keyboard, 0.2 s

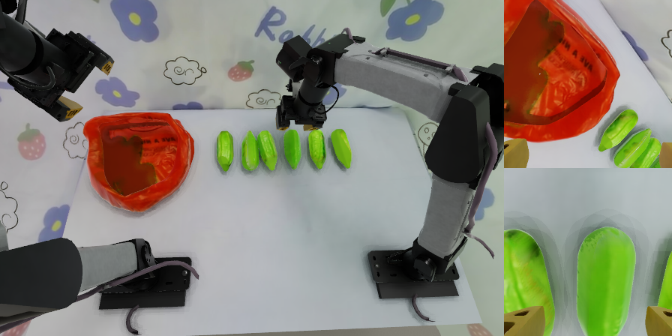R 132 547 404, -8 99 9, 100 8 5, 54. L -269 330 318, -1 89 45, 59 -36 72, 69. Camera 640, 3 89 45, 100 -3 0

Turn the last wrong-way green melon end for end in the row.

R> a19 f1 s11 q4 x1
